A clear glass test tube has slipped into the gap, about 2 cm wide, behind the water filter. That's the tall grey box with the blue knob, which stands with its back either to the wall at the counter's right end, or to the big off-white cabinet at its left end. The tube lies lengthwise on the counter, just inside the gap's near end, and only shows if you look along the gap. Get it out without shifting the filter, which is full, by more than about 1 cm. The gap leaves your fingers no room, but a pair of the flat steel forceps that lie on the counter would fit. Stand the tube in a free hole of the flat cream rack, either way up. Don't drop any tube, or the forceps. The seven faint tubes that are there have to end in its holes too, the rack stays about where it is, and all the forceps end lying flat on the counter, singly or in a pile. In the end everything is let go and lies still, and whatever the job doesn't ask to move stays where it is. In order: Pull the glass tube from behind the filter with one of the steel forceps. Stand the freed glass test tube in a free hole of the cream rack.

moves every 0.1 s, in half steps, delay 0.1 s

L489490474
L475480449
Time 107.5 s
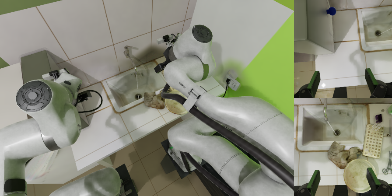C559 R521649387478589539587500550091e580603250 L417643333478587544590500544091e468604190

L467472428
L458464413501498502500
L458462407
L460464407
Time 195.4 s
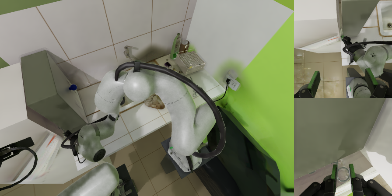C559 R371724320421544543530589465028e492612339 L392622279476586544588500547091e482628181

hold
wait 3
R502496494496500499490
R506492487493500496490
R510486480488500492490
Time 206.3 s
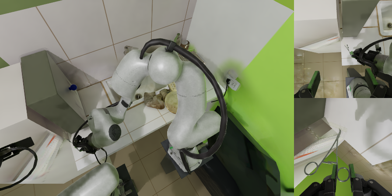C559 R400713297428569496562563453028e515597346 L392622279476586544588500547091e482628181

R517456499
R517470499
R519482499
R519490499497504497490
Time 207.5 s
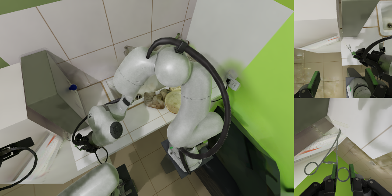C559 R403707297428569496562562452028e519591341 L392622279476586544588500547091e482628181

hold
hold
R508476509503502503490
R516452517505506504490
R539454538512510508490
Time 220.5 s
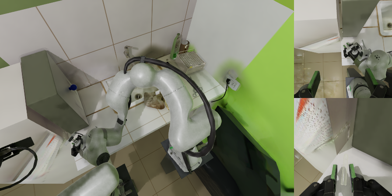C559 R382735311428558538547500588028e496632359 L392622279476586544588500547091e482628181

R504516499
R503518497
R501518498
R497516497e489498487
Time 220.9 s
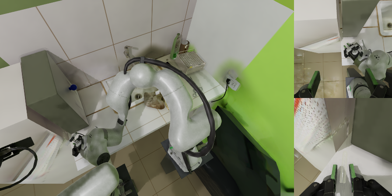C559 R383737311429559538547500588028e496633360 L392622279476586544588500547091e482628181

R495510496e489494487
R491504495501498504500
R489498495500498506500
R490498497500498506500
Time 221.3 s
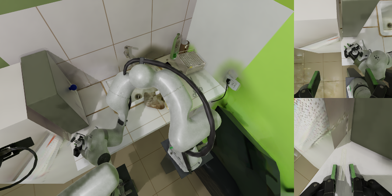C559 R384739311429559538547499588028e496633359 L392622279476586544588500547091e482628181

R490498497500498506500
R490498497500498506500
R492498498500498506500
R494498498
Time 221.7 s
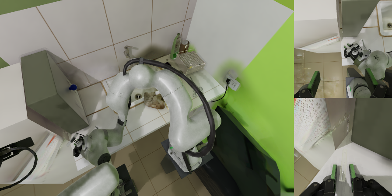C559 R383739311428558538547500588028e495633359 L392622279476586544588500547091e482628181

hold
hold
hold
hold
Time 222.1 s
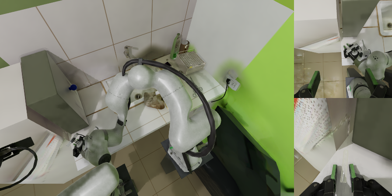C559 R383739310427557538547500589028e495633358 L392622279476586544588500547091e482628181

hold
hold
hold
hold
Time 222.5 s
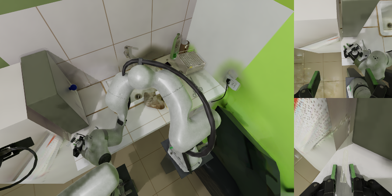C559 R383739311427557538546500589028e495632358 L392622279476586544588500547091e482628181

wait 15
R501498498500500500472
R500500500500500500472
R502500501500500500475
R502500501500500500485
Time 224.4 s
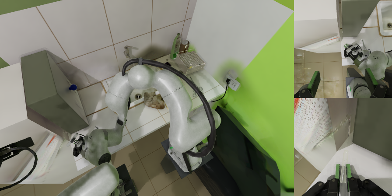C559 R382739310427557538546500589009e495632358 L392622279476586544588500547091e482628181

R502500501501500498491
R502500499501500498491
R502502499501500498491
hold
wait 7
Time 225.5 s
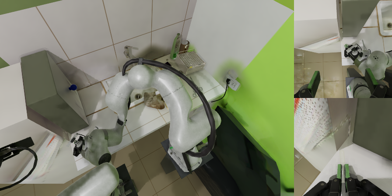C559 R383739310427557538546500589009e495632358 L392622279476586544588500547091e482628181

R502476501
R503448503
R534424520492508491491
R564410537487514486491
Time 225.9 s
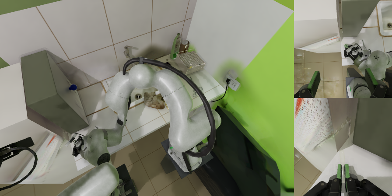C559 R383734310429559538547501588009e498629360 L392622279476586544588500547091e482628181

R595406554483520479491
R614408566482522474491
R623410571481524474491
R626412569481524472491
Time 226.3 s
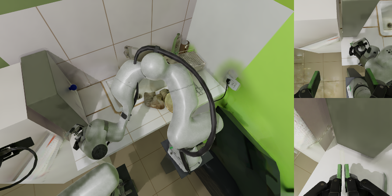C559 R397721318442572538558503582009e512619364 L392622279476586544588500547091e482628181

R626416569483524472491
R624418569483524472491
R611430563486520477491
R599442555487516482491
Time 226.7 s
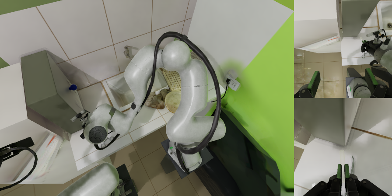C559 R413710327457583536567503574009e529610367 L392622279476586544588500547091e482628181

R590452551488514482491
R560468536491510487491
R560470538493508490491
R564470539493506488491
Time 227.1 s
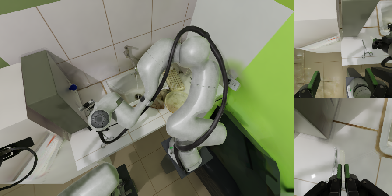C559 R426704334468589531572501569009e546606368 L392622279476586544588500547091e482628181

R575466544489506487491
R559470540493506490491
R563472541490504491491e585518508
R569476541490502491491e590524507
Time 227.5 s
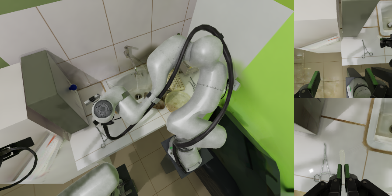C559 R435701338474592528574500568009e556606368 L392622279476586544588500547091e482628181

R579474545489502488491
R562478538492502491491
R564478539490500491491
R569480541490498491491
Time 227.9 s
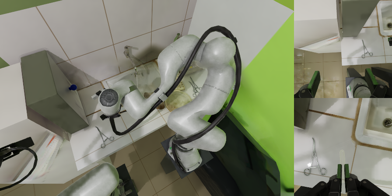C559 R446699344480595523574499567009e569608367 L392622279476586544588500547091e482628181

R579478545488498490491
R562480538491498493491
R566480540491498493491
R572480539490498493491
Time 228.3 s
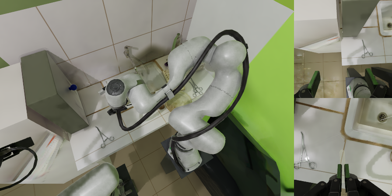C559 R456698349485597518573498568009e581612366 L392622279476586544588500547091e482628181

R581478544488498490491
R564480539491498493491e574536480
R566480540491498493491e576536474
R571480541491498493491
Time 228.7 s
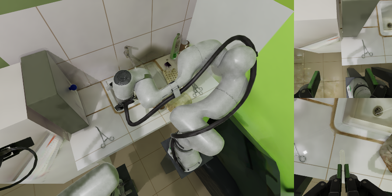C559 R467697354490599512572499570009e591617363 L392622279476586544588500547091e482628181

R582478546490498491491
R564480539491498493491
R567480542491498493491
R573480542492498491491
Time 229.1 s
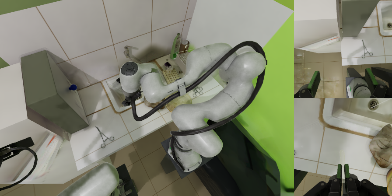C559 R476696358494600508571499571009e600620359 L392622279476586544588500547091e482628181

R584480547491498489491
R565480542491498493491
R566478544491498493491
R572476548492498491491
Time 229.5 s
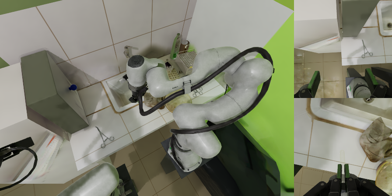C559 R487695363499600502569499572009e608625354 L392622279476586544588500547091e482628181

R582476555491498489491
R565476548492500491491
R567478550492498491491e528508466
R573480552490498491491e524504465
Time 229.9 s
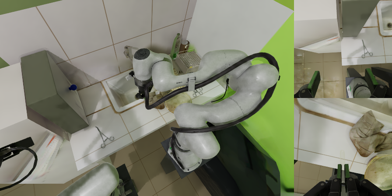C559 R497694368503600497568500573009e613627349 L392622279476586544588500547091e482628181

R585480558489496488491
R569482551493498490491
R570484553493498490491
R573488556491496487491
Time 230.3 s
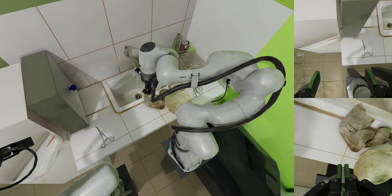C559 R506693374508599494566500575009e616627345 L392622279476586544588500547091e482628181

R582492563489496487491
R566494554491498489491
R566498559489496488491
R571502564489494487491
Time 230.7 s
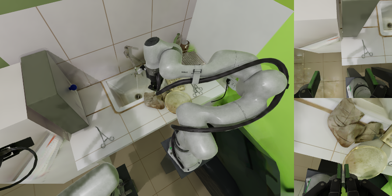C559 R517692380513599490563500577009e617628342 L392622279476586544588500547091e482628181

R581504573490492485491e490478499
R567504565494496486491e490476499
R573506573495494482491
R577508580495492480491
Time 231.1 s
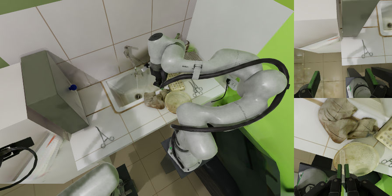C559 R524693386517597484560502580009e618627342 L392622279476586544588500547091e482628181

R585512589496490478491
R568508576497492480491
R569510578497492480491
R571510581496490478491
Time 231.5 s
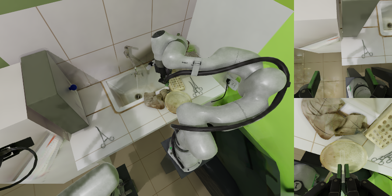C559 R533696394524595482556502583009e617626342 L392622279476586544588500547091e482628181

R579512589495488476491
R564508574495490480491e468468524
R565508577495490480491e466468526
R572508581496490478491
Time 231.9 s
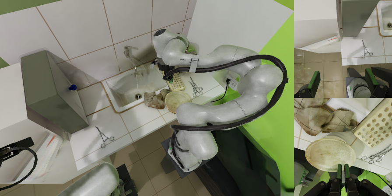C559 R541699402530593480551502586009e615625345 L392622279476586544588500547091e482628181

R583510588495488474491
R568506574496490478491
R570504576496490478491
R573504579494490477491
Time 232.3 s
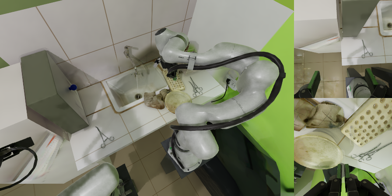C559 R549701410537591479546502589009e612623347 L392622279476586544588500547091e482628181

R583508586493488475491
R569506572494492477491
R567510571494490477491
R570514574494490477491e461484535
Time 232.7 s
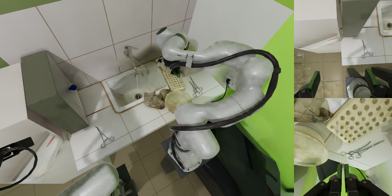C559 R557703418543588479541502591009e610623350 L392622279476586544588500547091e482628181

R568512569496490478491e462484531
R557524556497494480491
R544532544500496485491
R530526534501498488491
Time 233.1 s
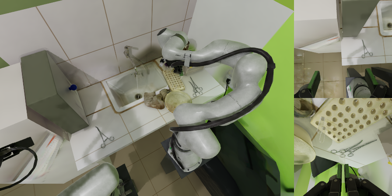C559 R564708425549584478537503593009e607623354 L392622279476586544588500547091e482628181

R523530529503498490491
R518530526502500492491
R514532525504500493491
R512526524504500495491
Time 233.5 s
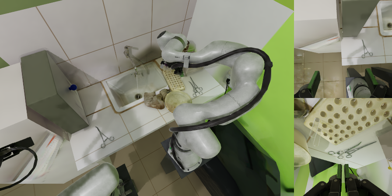C559 R565712425551583478536503593009e606624355 L392622279476586544588500547091e482628181

R510524524504500495491
R510524522504500495491
R510526522504502495491
R509528521504502495491
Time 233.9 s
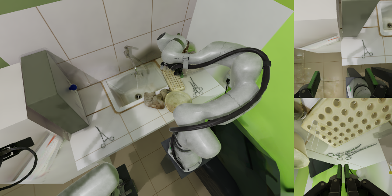C559 R566714425552583478536503593009e606624356 L392622279476586544588500547091e482628181

R509528521504502495491
R506528523505502497491
R506522523505502497491
R507518521505502497491e493506510
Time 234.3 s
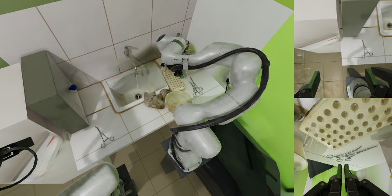C559 R566717426552582478535503593009e606625356 L392622279476586544588500547091e482628181

R507514521505502497491
R507512521505502497491
R507510519504502495491
R507508519504502495491
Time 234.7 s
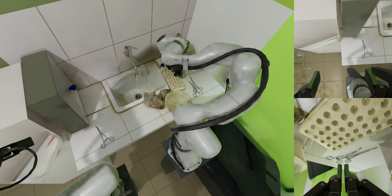C559 R566718426552583478535502593009e605625357 L392622279476586544588500547091e482628181

R506506516504502495491
R503504511
R502502507
hold
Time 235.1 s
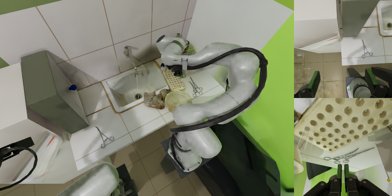C559 R567719428553582479536501593009e605625358 L392622279476586544588500547091e482628181

hold
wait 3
R499506496
R499512496
R499512496
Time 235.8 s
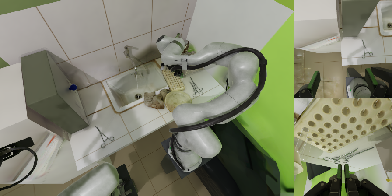C559 R567719428553582479536500593009e604626358 L392622279476586544588500547091e482628181

R499514496
R497516495
R495518495
R495520495
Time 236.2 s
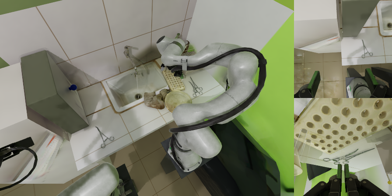C559 R567721428554582479537500593009e604626358 L392622279476586544588500547091e482628181

R495516496
R495512496
R493508496
R493506496
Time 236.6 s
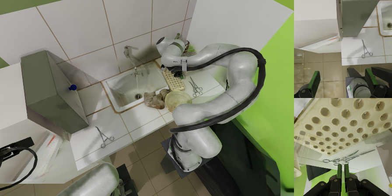C559 R567722428554581479537500593009e604626358 L392622279476586544588500547091e482628181

R493506496
R493506496
R495504496
R497502497
hold
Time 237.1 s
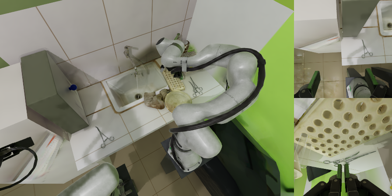C559 R567723428554582479536500593009e605627359 L392622279476586544588500547091e482628181

hold
hold
R502496501
R502496501
R502496501
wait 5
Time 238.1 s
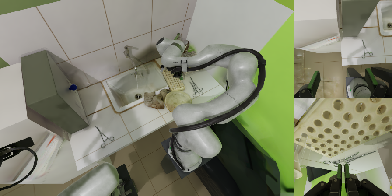C559 R566723428553582479536500593009e605627358 L392622279476586544588500547091e482628181

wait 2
R499504498
R499506498
R498510499
R500512500
R500516500
R500518500
R502516501
R502516501
R502516501
R502514501
R502512501
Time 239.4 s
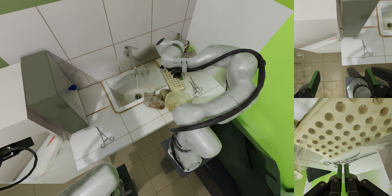C559 R566724427553582479536500593009e605628359 L392622279476586544588500547091e482628181

R499510502
R499506502
R497502503
R497500503
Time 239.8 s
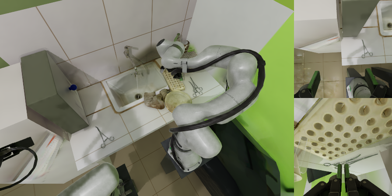C559 R567725427553582479536501593009e605628359 L392622279476586544588500547091e482628181

R497498503
hold
hold
hold
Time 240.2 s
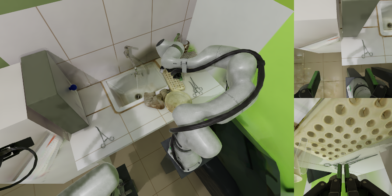C559 R566725427553582479536500593009e605628359 L392622279476586544588500547091e482628181

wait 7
R502504499
R502510499
R502514499
R502518501
R499514502
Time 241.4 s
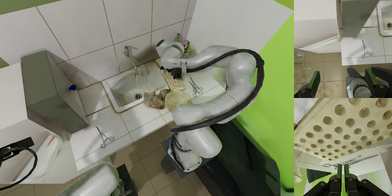C559 R567727427554582478536501593009e605629359 L392622279476586544588500547091e482628181

R499510504
R497506503
R497504503
R497504503
R497504503
R498504501
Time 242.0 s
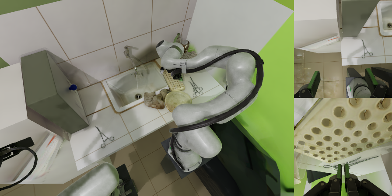C559 R567728427554582479536501593009e605629360 L392622279476586544588500547091e482628181

R498504501
hold
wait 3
R499502498499500502521
R499502498499500502521
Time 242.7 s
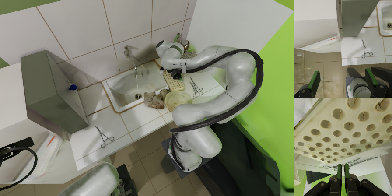C559 R567728428554582479536500593010e605629360 L392622279476586544588500547091e482628181

R501500498499500502521
R500500500500500500512
R502498501
hold
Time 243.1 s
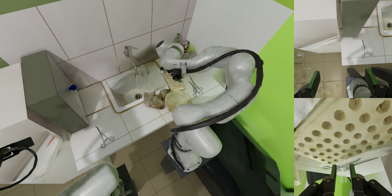C559 R566728428553582479536500593031e605629360 L392622279476586544588500547091e482628181

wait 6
R501480498
R501462498
R501440498500500500540
R502424494498500499540
R503398490496500499540
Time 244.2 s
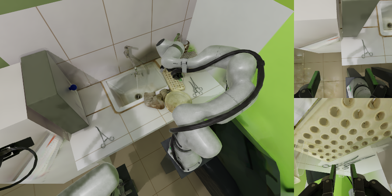C559 R566725429553583481537499593038e605628359 L392622279476586544588500547091e482628181

R504376487494500498540
R506360487494498498540
R506352487495498496530e473408463
R508392488493496496521e473422471
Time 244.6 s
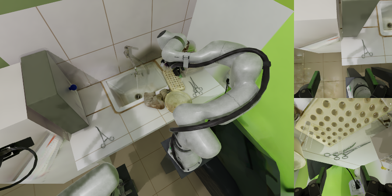C559 R566707429551584481538498593079e605623355 L392622279476586544588500547091e482628181

R508432486493496494512
R508464486493498494500
R506482485493498496500
R504490487492498498500
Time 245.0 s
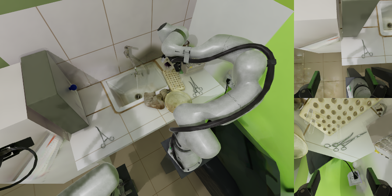C559 R566699429552583481537497593091e604617353 L392622279476586544588500547091e482628181

R504490487492498498500
R505490489492498498500
R506490493
R507494498
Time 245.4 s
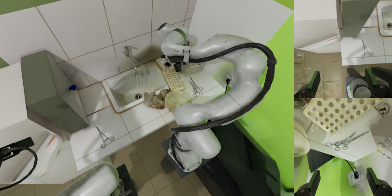C559 R566699428552583480536500593091e603616352 L392622279476586544588500547091e482628181

R504498501
R502500501
hold
R497502503
